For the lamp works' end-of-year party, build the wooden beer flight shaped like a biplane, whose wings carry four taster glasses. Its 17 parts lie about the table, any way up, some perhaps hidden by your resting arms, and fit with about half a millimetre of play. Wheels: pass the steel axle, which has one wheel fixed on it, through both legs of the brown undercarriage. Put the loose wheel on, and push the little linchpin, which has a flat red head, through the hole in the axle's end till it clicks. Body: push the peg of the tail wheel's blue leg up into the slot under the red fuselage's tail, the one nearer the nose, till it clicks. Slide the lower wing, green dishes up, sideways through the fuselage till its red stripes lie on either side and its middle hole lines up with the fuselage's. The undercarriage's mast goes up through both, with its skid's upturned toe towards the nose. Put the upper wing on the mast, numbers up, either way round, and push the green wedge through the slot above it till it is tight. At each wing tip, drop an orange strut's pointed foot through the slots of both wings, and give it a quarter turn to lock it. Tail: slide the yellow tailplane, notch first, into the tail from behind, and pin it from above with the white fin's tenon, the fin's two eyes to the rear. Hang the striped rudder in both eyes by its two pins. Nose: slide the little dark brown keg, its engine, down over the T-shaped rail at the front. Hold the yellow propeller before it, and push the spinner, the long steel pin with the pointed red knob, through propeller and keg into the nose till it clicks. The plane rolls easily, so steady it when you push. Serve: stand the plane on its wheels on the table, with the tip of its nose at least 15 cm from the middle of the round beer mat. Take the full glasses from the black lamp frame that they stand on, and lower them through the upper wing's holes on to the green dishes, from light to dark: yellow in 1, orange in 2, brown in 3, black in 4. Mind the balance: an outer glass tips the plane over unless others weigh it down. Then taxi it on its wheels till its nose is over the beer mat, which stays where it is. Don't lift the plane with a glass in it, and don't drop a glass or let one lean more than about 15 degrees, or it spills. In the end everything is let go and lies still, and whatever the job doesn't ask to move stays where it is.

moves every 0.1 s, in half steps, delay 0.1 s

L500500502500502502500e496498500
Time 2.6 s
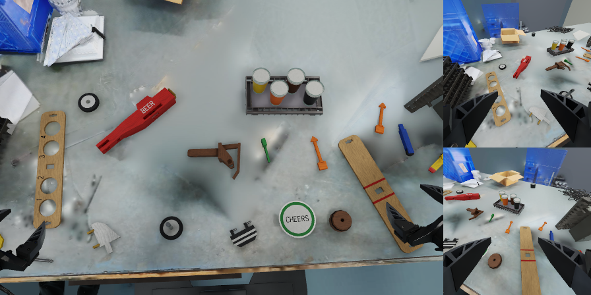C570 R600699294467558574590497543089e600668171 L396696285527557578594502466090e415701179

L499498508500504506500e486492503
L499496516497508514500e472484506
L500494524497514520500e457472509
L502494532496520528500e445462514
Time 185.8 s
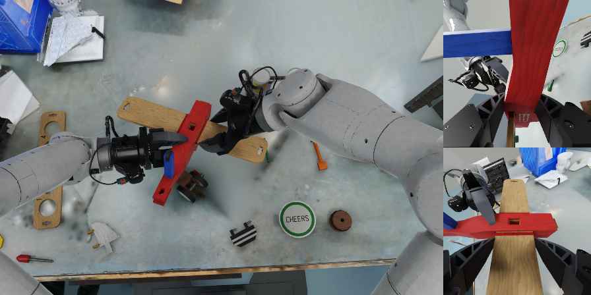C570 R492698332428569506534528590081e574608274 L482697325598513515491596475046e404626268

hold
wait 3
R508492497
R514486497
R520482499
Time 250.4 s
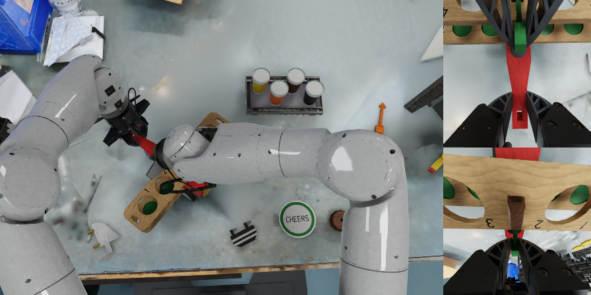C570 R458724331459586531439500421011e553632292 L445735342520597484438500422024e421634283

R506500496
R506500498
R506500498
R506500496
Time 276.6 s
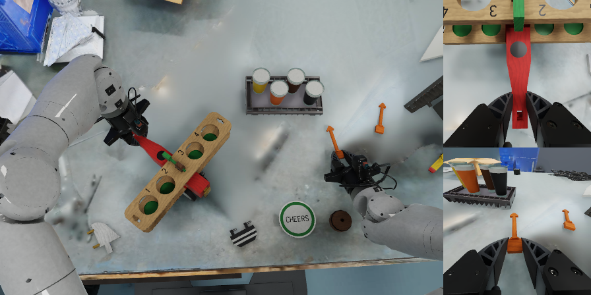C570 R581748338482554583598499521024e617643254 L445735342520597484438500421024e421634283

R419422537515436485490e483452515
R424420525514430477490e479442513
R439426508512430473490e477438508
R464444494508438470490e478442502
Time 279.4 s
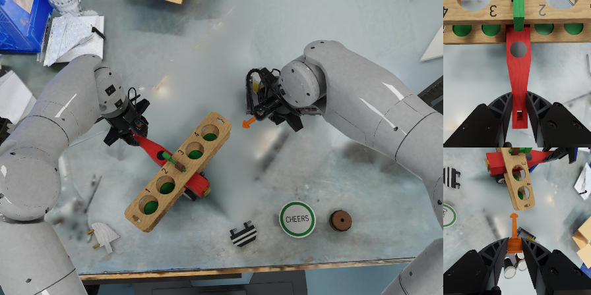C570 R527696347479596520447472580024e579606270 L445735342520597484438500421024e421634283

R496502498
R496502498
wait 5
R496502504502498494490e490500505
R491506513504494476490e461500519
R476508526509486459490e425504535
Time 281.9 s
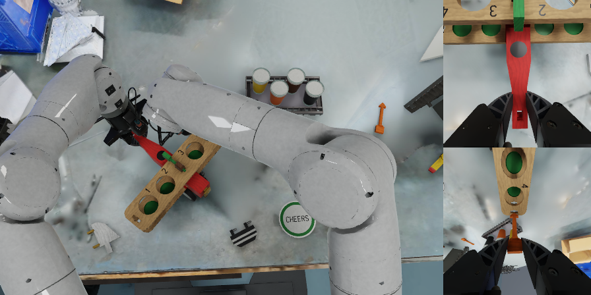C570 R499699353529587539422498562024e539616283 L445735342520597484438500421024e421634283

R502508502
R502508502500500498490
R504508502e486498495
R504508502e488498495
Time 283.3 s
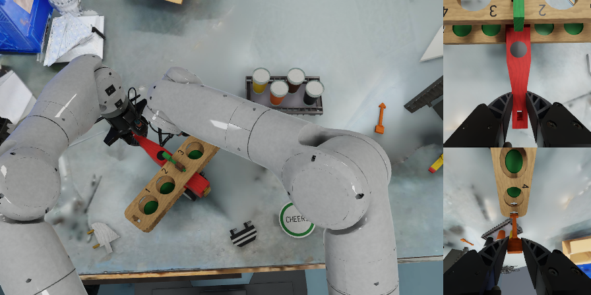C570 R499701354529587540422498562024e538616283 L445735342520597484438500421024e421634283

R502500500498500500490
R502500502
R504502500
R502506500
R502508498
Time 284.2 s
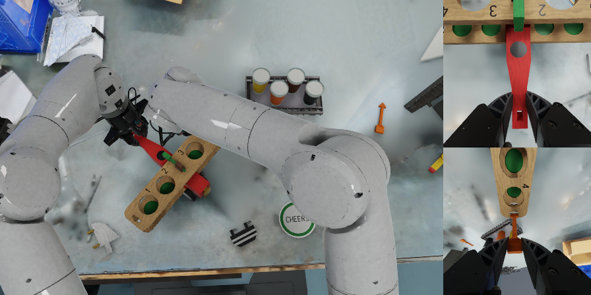C570 R500702354529587539422499562024e537617283 L445735342520597484438500421024e421634283

R502506500
R500506500
R500506498
R500506500
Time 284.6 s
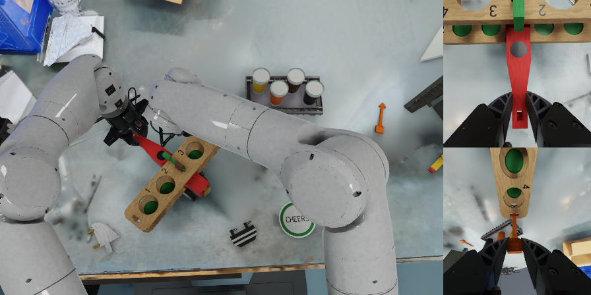C570 R499703354529587539422498562024e537617283 L445735342520597484438500421024e421634283

R502508500
R502506498
R502506500
R502506500
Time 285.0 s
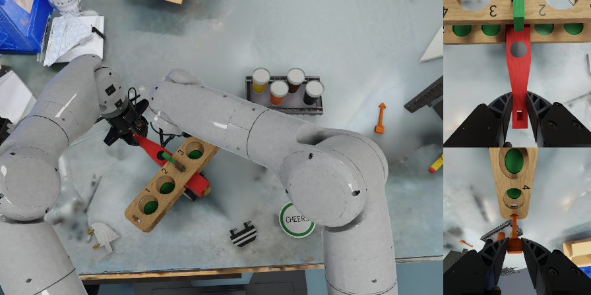C570 R499704354529587539422498562024e537618284 L445735342520597484438500421024e421634283

R502506500
hold
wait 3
R500508500
R500516500
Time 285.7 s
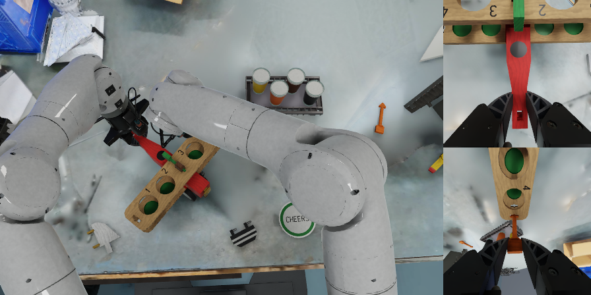C570 R499705354529587539422499562024e537618284 L445735342520597484438500421024e421634283

R500520498
R500516498
R500514498
R500512498
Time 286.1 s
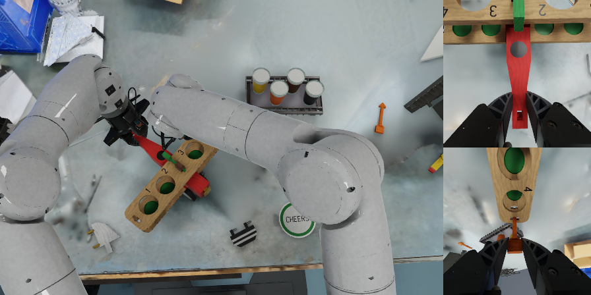C570 R500709354529587539422498563023e537620285 L445735342520597484438500421024e421634283

R500512498
R500512498
R500512498
R498510498
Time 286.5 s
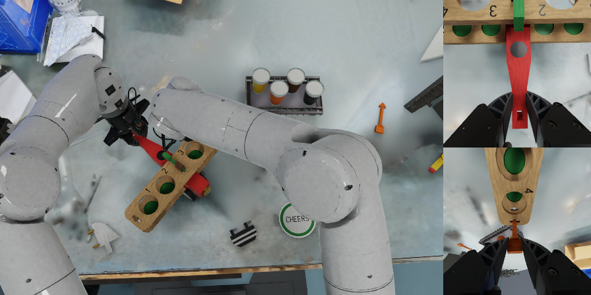C570 R500711354529587539422498562023e536621285 L445735342520597484438500421024e421634283

R498506498498500498490
R500506500
R500506500
R500508498
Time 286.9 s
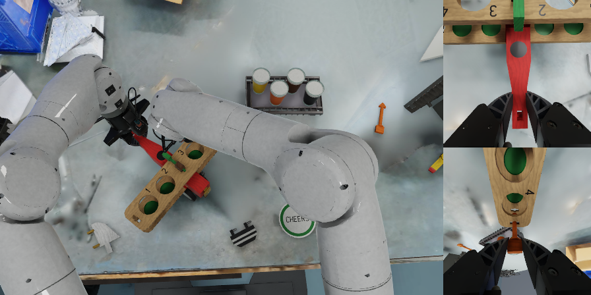C570 R500712354530587538422500562023e536622286 L445735342520597484438500421024e421634283

R500508498
R500508500
R498508498
R498508498
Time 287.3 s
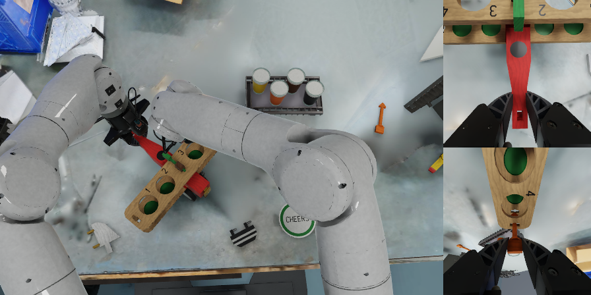C570 R500714354530587538422500562023e536623286 L445735342520597484438500421024e421634283

R500508500
R500508500e508510507
R498504500
R498502498
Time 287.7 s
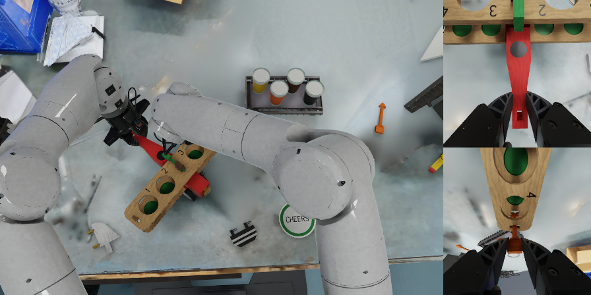C570 R500715354530587539422500562023e536624287 L445735342520597484438500421024e421634283

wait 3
R498502498
R498508498
R500510500
R498512500
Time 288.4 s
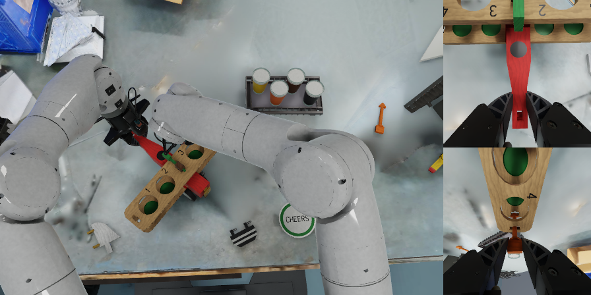C570 R500716354530587538422500562023e536625287 L445735342520597484438500421024e421634283

R500512500
R500512500
R498508498
R498506500
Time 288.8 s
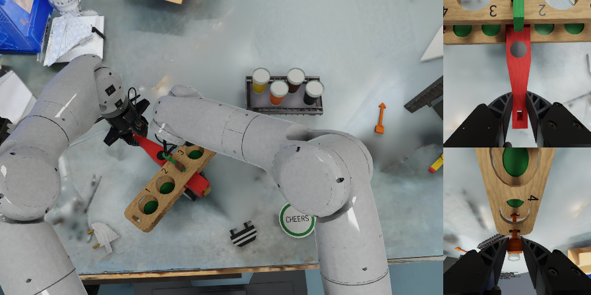C570 R500718354530587538422500563023e536626288 L445735342520597484438500421024e421634283

R498508500
R498508500
R498508498
R498508500
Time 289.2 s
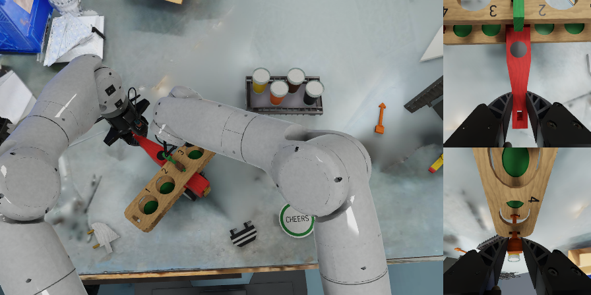C570 R500719354530587538422500563023e536626288 L445735342520597484438500421024e421634283

R500508500
R500510498
R500512498
R500510498
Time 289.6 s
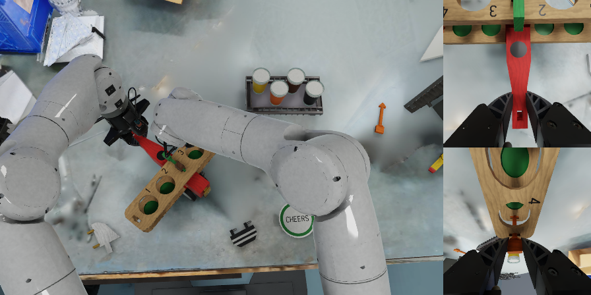C570 R499721354530587538422499563023e536627288 L445735342520597484438500421024e421634283

R500508498e506512506
R500508498e506512506
R500506498
R498506500
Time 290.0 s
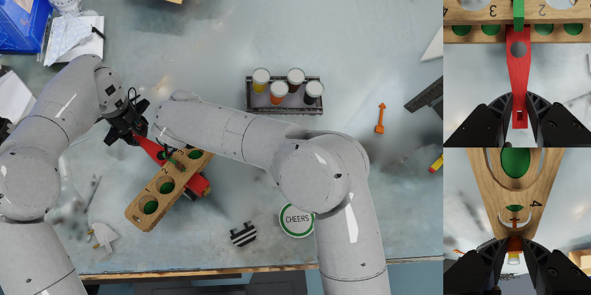C570 R500722354530587539422500562023e536629289 L445735342520597484438500421024e421634283

R498504500
hold
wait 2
R498500500500482500490
R498500500500466500490
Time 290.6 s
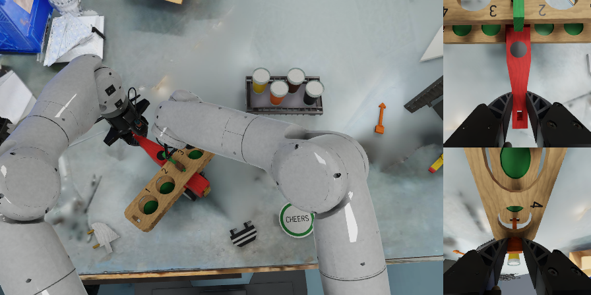C570 R499723354528587540419500558023e538628289 L445735342520597484438500421024e421634283

R502500498500462500490
R502500496500462500490
R502500496498462500490
R502500496498462500490
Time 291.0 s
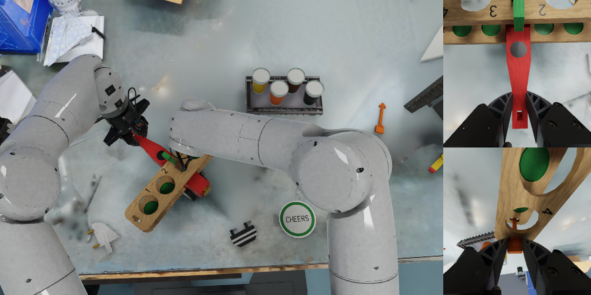C570 R499723354516587547406500533023e544624288 L445735342520597484438500421024e421634283

R502500498500462500490
R502500498500462500490
R502500496500462500490
R502500496500462500490
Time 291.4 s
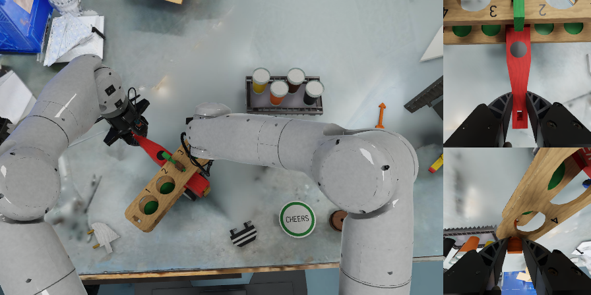C570 R498723354502587550400500505023e551620287 L445735342520597484438500421024e421634283

R504500496498462500490
R504500496498462500490
R502500498500462500490
R502500498500462500490
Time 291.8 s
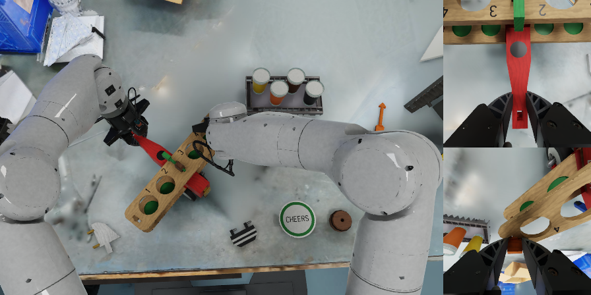C570 R498723354488587548403500476023e557618286 L445735342520597484438500421024e421634283

R504500498498462500490
R504500498498462500490
R504500498500464500490
R504500498500464500490
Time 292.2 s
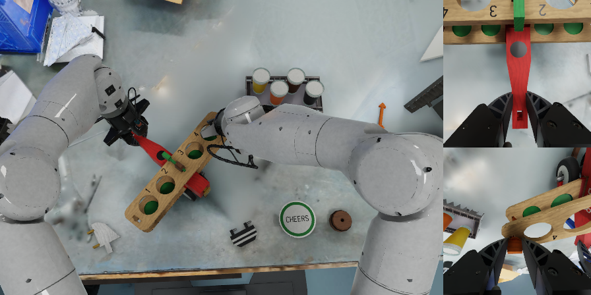C570 R498723354475587543414500449023e561617285 L445735342520597484438500421024e421634283

R504500498498462500490
R504500498498462500490
R502500500500464500490
R502500500500464500490
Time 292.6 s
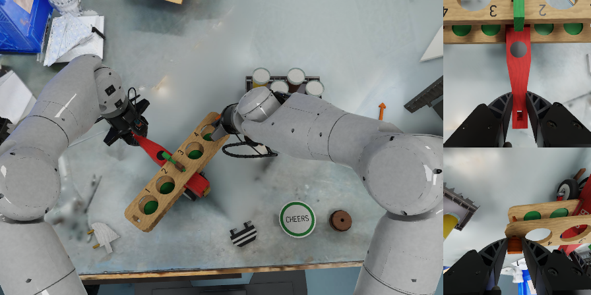C570 R498723353464587534432500426023e564618285 L445735342520597484438500421024e421634283

R504500500498480500490
hold
hold
hold
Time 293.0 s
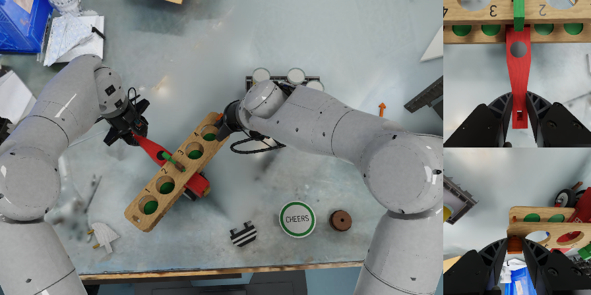C570 R498722353461587529439499421023e565618285 L445735342520597484438500421024e421634283

hold
R502502500500500500514
R502502500500500500513
R500502500500500500511
R500500500
hold
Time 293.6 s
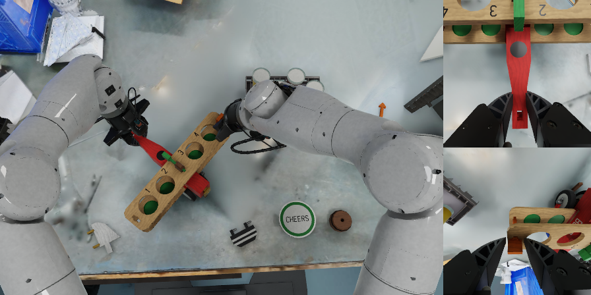C570 R498723353461587529439499421035e565618285 L445735342520597484438500421024e421634283

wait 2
R502490498
R506482496
R508478495
R511480493
R509478491
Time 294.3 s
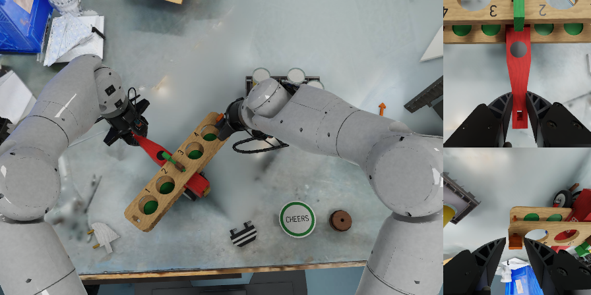C570 R500719352461587529439499421035e567616283 L445735342520597484438500421024e421634283

R509478493
R509476493500500500525
R513474491500500500525
R506484494500500500513
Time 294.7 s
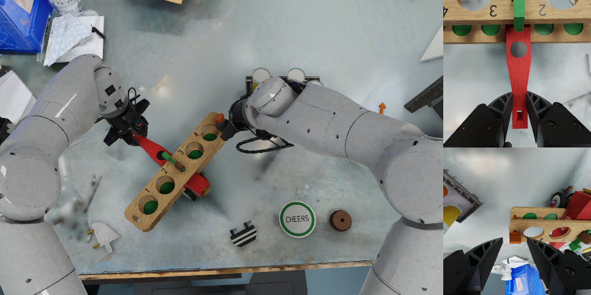C570 R502715351461587529439499421058e568614281 L445735342520597484438500421024e421634283

R502494496
hold
hold
hold
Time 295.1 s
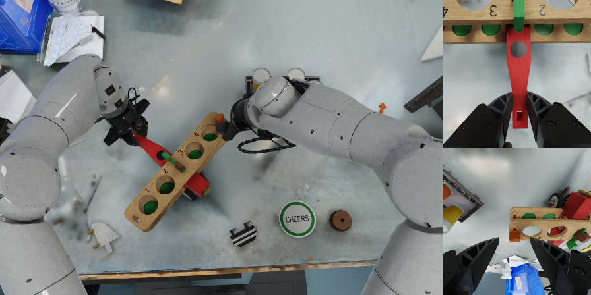C570 R502714350461587529439499421059e570613280 L445735342520597484438500421024e421634283

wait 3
R502500500e500500500
R506502498496506504500e506502500
R512506497491512507500e512504499
R520510495487518511500e518506499
R525514492481524515500e524510500
R529516488477528518500e528512498
